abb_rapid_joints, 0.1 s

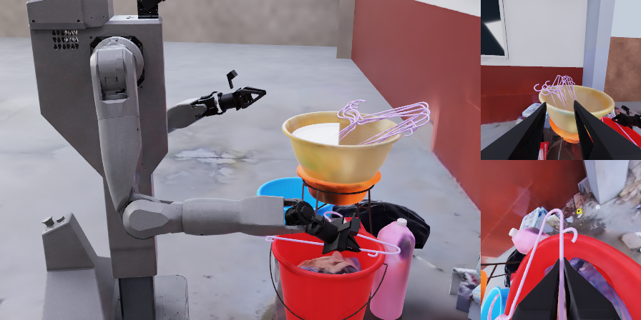R joints -4 -21 -10 86 -64 -35 -17, 665 -451 318, 83 2 -56, -36 -75 -56, 6. L joints -11 28 -18 -137 22 8 -12, 474 95 652, 89 -37 28, -39 -92 2, 45. Torso joints -380. Camera 162 -1767 1090, 12 93 -34, 99 -13 0
T_ROB_R: MoveAbsJ [-3.7,-20.9,-9.8,85.5,-64.0,-35.1,-16.9], vmax, fine, tool0;
T_ROB_R: g_MoveTo 6.1;
T_ROB_L: MoveAbsJ [-11.4,28.0,-18.4,-136.6,21.6,7.6,-12.1], vmax, fine, tool0;
T_ROB_L: g_MoveTo 45.4;
Set_torso [-380.0];

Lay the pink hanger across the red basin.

T_ROB_R: MoveAbsJ [-4.6,-20.5,-9.5,84.6,-64.1,-35.0,-18.4], vmax, fine, tool0;
T_ROB_R: g_MoveTo 0.0;
T_ROB_L: g_MoveTo 46.4;
